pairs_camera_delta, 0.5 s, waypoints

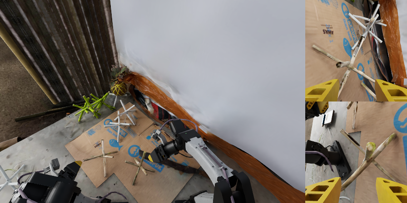R 0 264 718, -81 48 32, 39 3 92, 39. L -357 307 716, 40 -45 80, 47 -65 -60, 39. Camera 887, 3 -64 -77

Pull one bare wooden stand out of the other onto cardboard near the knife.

R: position x=-1 y=-9 z=-4 rotation rx=+1.5 ry=+0.0 rz=+0.7 grip=+1 | L: position x=+0 y=+0 z=+0 rotation rx=+0.0 ry=-0.1 rz=+0.1 grip=+1
